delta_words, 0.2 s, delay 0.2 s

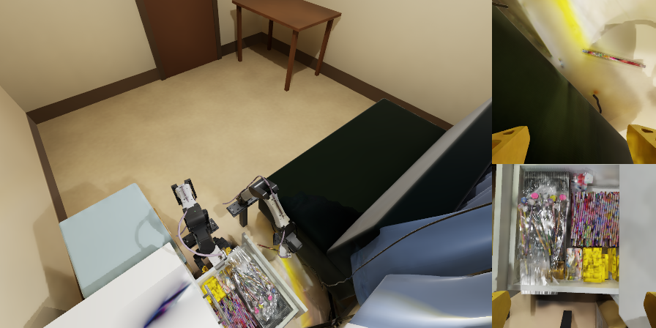R -124 1008 292, 31 87 -37, -77 0 -64, 94. L 224 1334 489, 12 99 12, -99 12 4, 69. Camera 1636, 0 78 63, 100 0 0

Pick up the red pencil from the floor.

L right 17 down 50 near 19 tipaway 6 cw 9 tipright 1 close 8
